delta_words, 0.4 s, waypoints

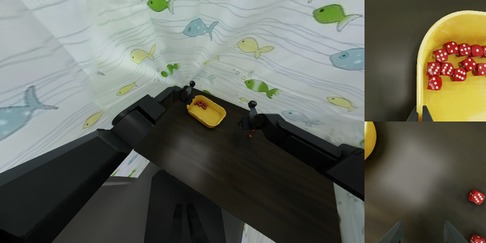R 346 507 278, -1 91 41, 100 1 1, 34. L 65 548 479, 49 81 32, 73 -18 -66, 3. Base. Camera 598, 0 87 50, 100 0 0

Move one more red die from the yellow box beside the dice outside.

R left 105 down 4 away 83 tipaway 1 ccw 12 open 1 L right 1 up 2 away 1 tipaway 0 close 3
